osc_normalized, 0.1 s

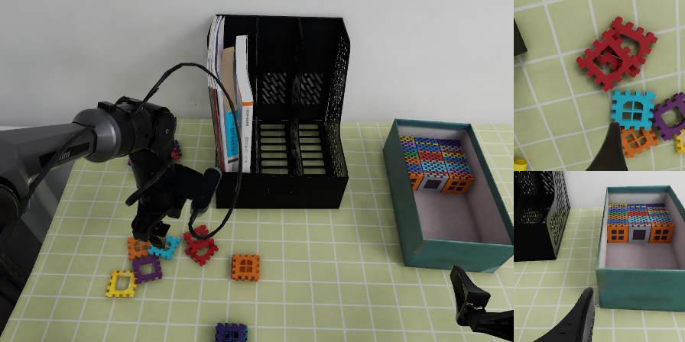R 169 -293 151, 93 3 -36, 1 -100 -5, 100. L 285 180 80, -8 3 -100, -97 22 8, 56. Camera -55 34 629, 65 -1 -76, 1 -100 1

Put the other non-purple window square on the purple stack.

[0.000, 0.000, 0.000, 0.000, 0.000, 0.000, -1.00, 0.008, 0.003, -0.012, 0.007, 0.001, -0.008, -0.13]
